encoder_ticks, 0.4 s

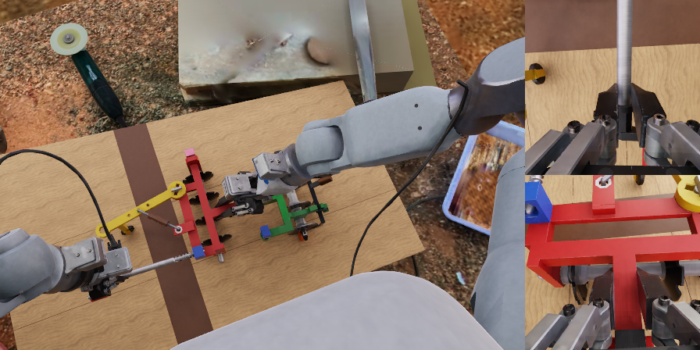R joints 10 50 -95 91 54 3 -16, 373 7 202, 4 71 -70, 100 -5 0, 18. L joints -33 -27 108 -112 -31 25 31, 309 223 234, -1 -25 -97, -100 5 0, 11. Camera 101 9 1213, 30 -11 -95, -35 -94 0
2156,2622,971,3087,2661,2082,1865,18,1675,1745,3277,772,1693,2329,2402,11

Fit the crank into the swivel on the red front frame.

2156,2622,971,3087,2661,2082,1865,0,1691,1717,3260,763,1668,2355,2379,0
